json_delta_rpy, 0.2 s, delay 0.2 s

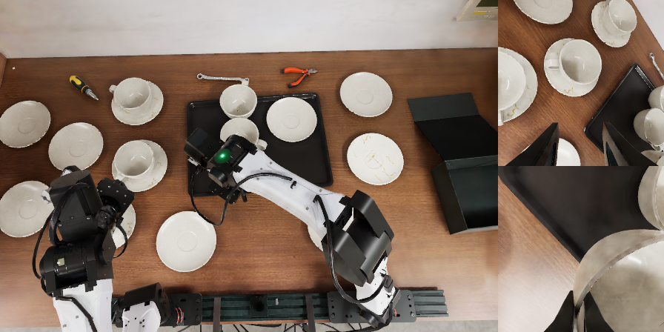R 287 65 122, 18 0 -98, 80 -59 15, 6. L 237 308 240, 64 16 -75, 66 -61 43, 35. Camera 31 24 920, 35 1 -94, -2 -100 -1

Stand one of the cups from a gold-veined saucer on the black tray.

{"right": {"position": {"x": 1.4, "y": 1.0, "z": -19.6}, "rotation": {"roll": -1.4, "pitch": 0.7, "yaw": -0.1}, "grip": 0.00}, "left": {"grip": 0.38}}
